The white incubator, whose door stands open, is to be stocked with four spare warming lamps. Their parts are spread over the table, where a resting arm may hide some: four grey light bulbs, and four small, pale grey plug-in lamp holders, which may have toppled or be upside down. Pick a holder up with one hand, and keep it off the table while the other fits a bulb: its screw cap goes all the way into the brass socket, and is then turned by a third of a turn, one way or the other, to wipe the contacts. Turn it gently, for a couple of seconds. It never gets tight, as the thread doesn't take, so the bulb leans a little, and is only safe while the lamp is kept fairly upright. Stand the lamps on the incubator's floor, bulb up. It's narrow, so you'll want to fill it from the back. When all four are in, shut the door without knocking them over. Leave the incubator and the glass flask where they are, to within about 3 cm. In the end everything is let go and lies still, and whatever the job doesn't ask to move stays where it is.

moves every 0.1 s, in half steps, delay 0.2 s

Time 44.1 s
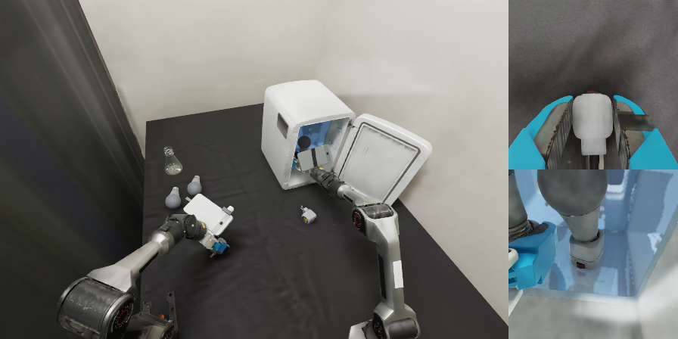C547 R546701463463529588592500539035 L476711353530589534575500434036

R498524497497500499518 L500354542510456478490
R498524497497500499515 L508364577511428461490
R501526497 L514376597511412449490
R516520465 L515378607512406439490
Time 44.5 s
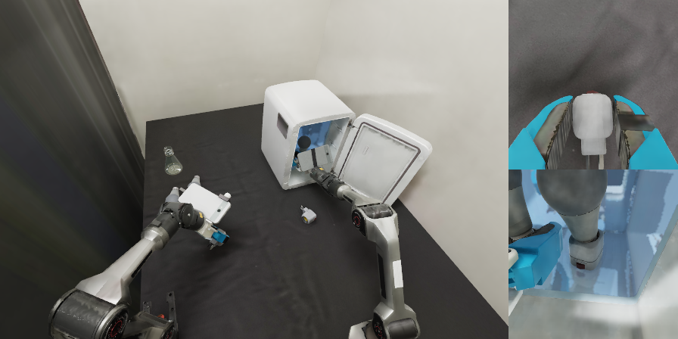C547 R546701463463528589592500538051 L476696357530587538583496444036

R533512434 L516370616513404432490
R545504403 L519362617510408427490
R556492394 L521356613507412421490
R564488380 L531358607502418417490
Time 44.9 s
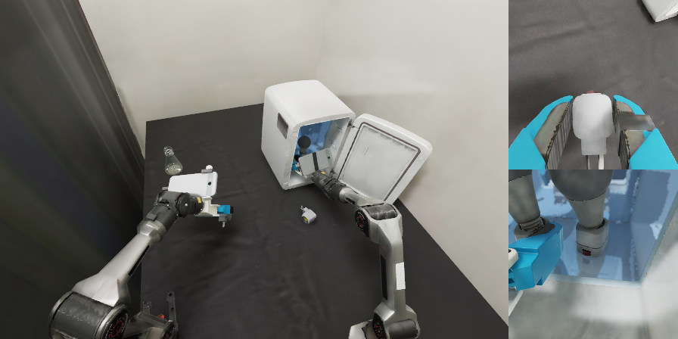C547 R547703456462530588592501540052 L479680373531576557595469491036

R564492369500504500500 L542364601495422414490
R560492362503500493500 L568398587479426415490
R553490359506496487500 L593428575466432416490
R519476377521484469500 L567456542474454441490
